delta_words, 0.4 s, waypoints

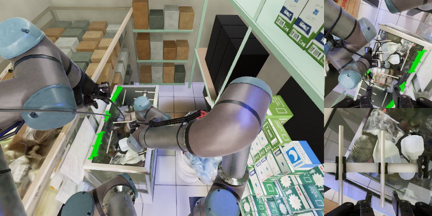R -90 853 511, 0 100 0, -37 0 93, 36. L -209 411 385, 13 92 38, -94 24 -26, 36. Camera 894, 1 75 66, 100 -1 0

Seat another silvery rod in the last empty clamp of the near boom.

R left 92 up 16 away 28 ccw 27 close 1 L right 0 close 1
